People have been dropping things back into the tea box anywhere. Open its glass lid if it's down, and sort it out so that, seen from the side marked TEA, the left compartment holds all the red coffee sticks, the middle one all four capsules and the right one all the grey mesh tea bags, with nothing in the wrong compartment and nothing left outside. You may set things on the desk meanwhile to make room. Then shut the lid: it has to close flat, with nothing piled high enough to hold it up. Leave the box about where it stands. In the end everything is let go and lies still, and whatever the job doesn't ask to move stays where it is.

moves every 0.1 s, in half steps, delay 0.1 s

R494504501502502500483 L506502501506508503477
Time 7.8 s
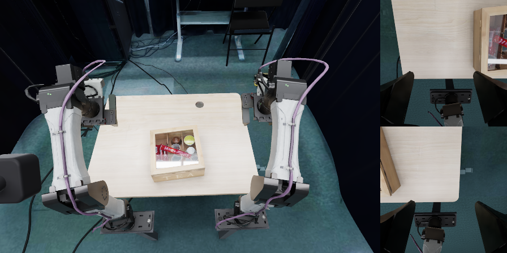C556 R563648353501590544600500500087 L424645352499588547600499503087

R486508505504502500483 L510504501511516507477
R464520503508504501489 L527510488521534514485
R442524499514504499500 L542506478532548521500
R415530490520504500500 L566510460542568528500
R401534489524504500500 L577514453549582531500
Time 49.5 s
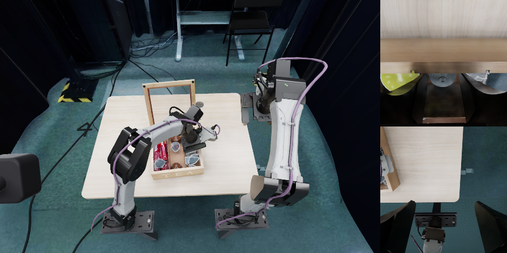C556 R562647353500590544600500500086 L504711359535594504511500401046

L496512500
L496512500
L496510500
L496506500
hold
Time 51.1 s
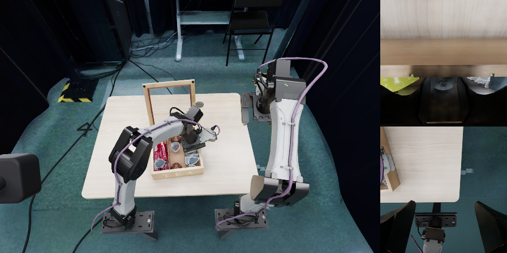C556 R562647353500590544600500500086 L503713359534594503512499401036

L495490491496500504507
L487480483491500505500
L484452474489500507500
L481424468487500509500
L488396477493500505500
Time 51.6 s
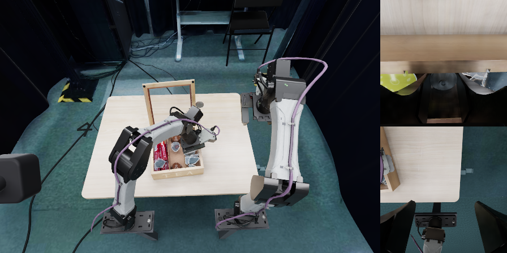C556 R562647353500590544600500500086 L502711357531595500512496401036

L493378483
L502386496504500496500
L511396507511500491500
L508424503509500493500
L504442498507500495500
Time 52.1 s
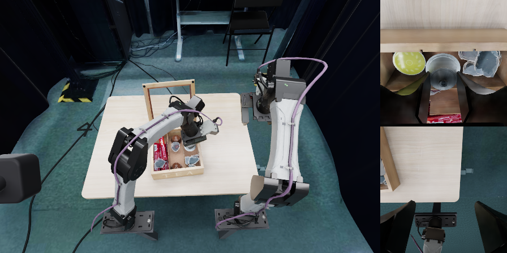C556 R562647353500590544600500500086 L504698359532595501512497401036

L501450494507500495500
L501454494506500497500
L503454494507500495500
L503454494507500495500
L502458496507500495500
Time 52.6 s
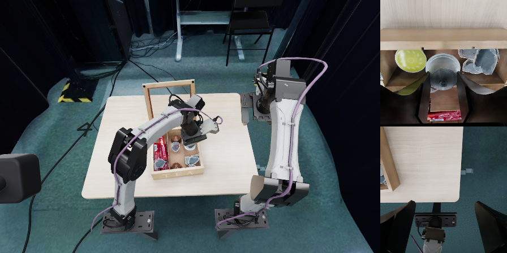C556 R562647353500590544600500500086 L503696359532595501512497401036

L504468500504500496500
L502484500
hold
L498508496
L500508498
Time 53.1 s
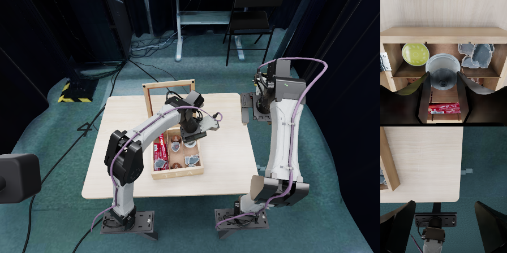C556 R562647353500590544600500500086 L503691359534594504512500401036

L502508500
L502508500
L502508500
L502508500
L502508500
L502508500
L502508500
L494506497
L487504493
L464500479
L441496467500502500500
L427482463504502496500
L424464475513504491500
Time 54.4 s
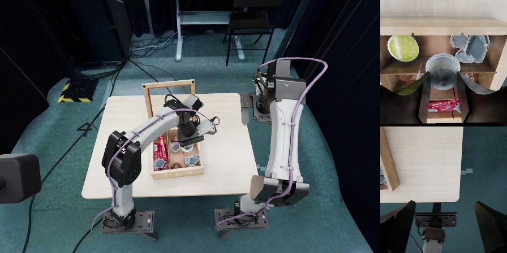C556 R562647353500590544600500500086 L497694354531595500513495401036

L445482489515504489500
L464510495513506489500
L488546505511506491500
L501564512509506491500
L507570517511506489500
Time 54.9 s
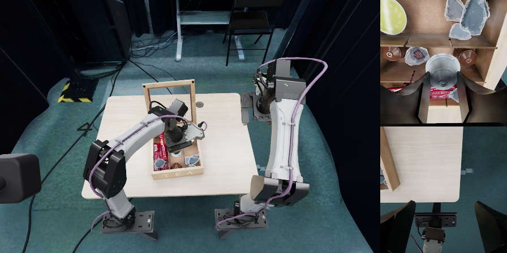C556 R562647353500590544600500500086 L487697349531595502515498401036

L510574519511506489500
L509570517509506491500
L509562515507506493500
L507552513505506492500
L501548506503504494500
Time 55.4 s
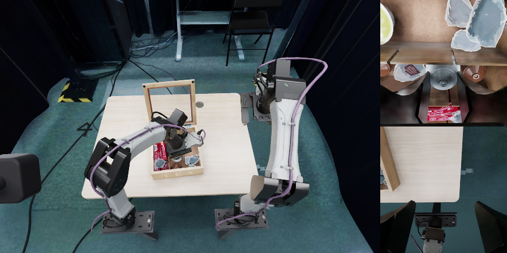C556 R562647353500590544600500500086 L488709350532595504514500401036

L500534500500504496514
L498526498498504496510
L498518500498504496506
L498516498
L498516498498504498500
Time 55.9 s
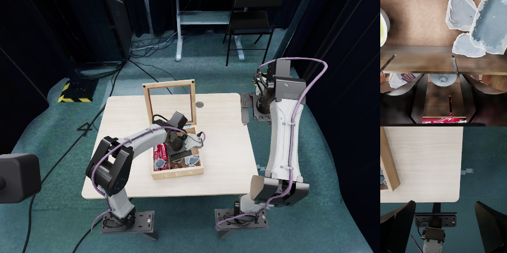C556 R562647353500590544600500500086 L487711350532594504514500401046

L498516498498504498500
L498516498
L498516498498504498500
L498516498
L498510500
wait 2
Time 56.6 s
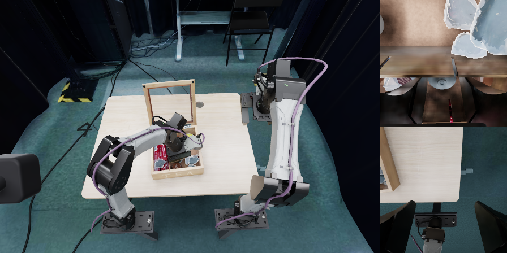C556 R562647353500590544600500500086 L487713349533594503513499401046

hold
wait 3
L493490489494500501500
L488480479490500505500
L484450472487500507500
L481418468487500509500
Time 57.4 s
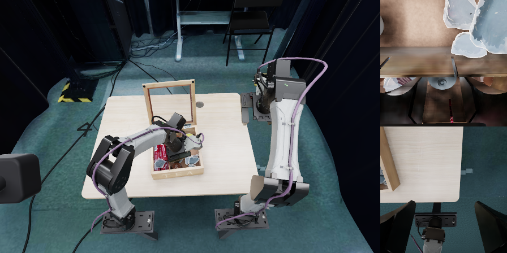C556 R562647353500590544600500500086 L486713349533594501512497401046

L493390483492502503500
L502372496498502498500
L515388539508502479505
L522410572515502463505
L511454577513500463500
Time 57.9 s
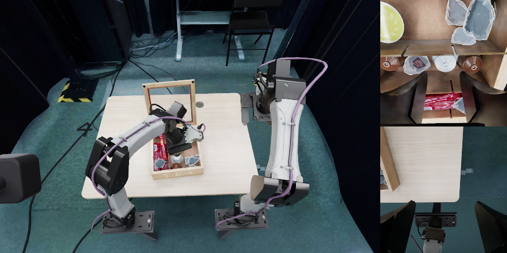C556 R562647353500590544600500500086 L488697354539592502512497401050

L513488574511502469500
L516512548506504480500
L516522528505504488500
L515506515507504493500
L511498509505502494500
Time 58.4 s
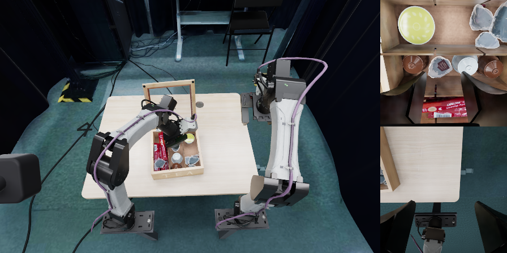C556 R562647353500590544600500500086 L487700362548587504513497401050

L507494507
L508494505
L506496505
L506496505
L506496503
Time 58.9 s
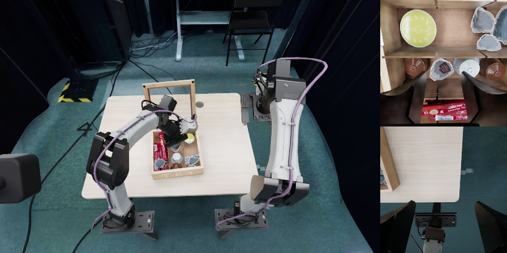C556 R562647353500590544600500500086 L488700362549587504512498401050

L504496502
L502496502
L502496502
L502496502
L502496502
L502496502
L502498502
L502496502
L502496502
L502496502
hold
L502506504502500500495
L503516506504500502495
L503530506
L500544504
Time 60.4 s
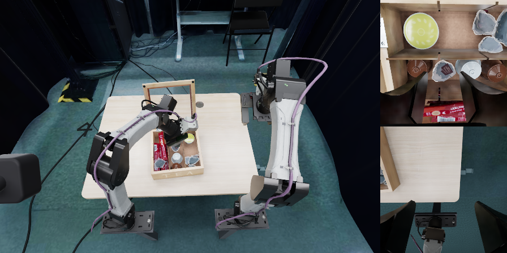C556 R562647353500590544600500500086 L489700364551586506512500401046

L496552498
L495558491497500506500
L495558490497500506500
L495558491
L493558487497500506500
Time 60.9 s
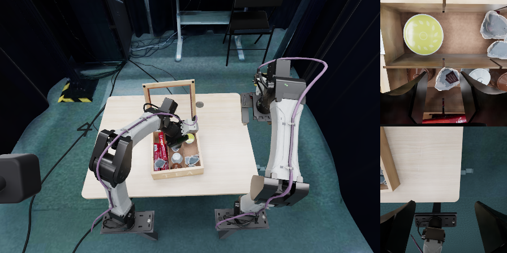C556 R562647353500590544600500500086 L489707364551586506512500401046

L491556485495500506500
L491544485495500508500
L487542485495500508500
L485540485495498510500
L483540484495498510500
